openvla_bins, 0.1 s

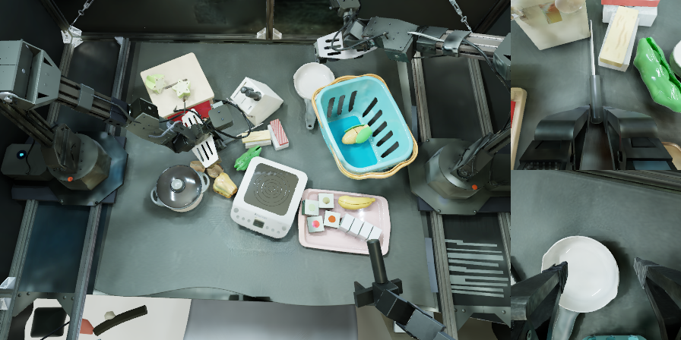R 197 -301 962, -22 -10 97, 96 -18 19, 63. L -90 -72 979, 50 2 86, 44 85 -28, 11. Camera 909, -1 -34 -94

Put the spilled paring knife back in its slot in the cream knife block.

128 128 128 128 128 128 255 130 127 123 128 129 129 6
